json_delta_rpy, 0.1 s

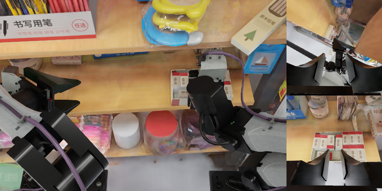R 245 -108 71, 93 5 -37, 6 -100 0, 28. L 170 197 157, 69 -58 -44, 42 -17 89, 53. Camera -249 6 853, 51 4 -86, 2 -100 -3

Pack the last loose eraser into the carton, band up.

{"right": {"position": {"x": -6.2, "y": 1.5, "z": 3.9}, "rotation": {"roll": 0.5, "pitch": 1.9, "yaw": 0.3}, "grip": 0.33}, "left": {"grip": 0.62}}
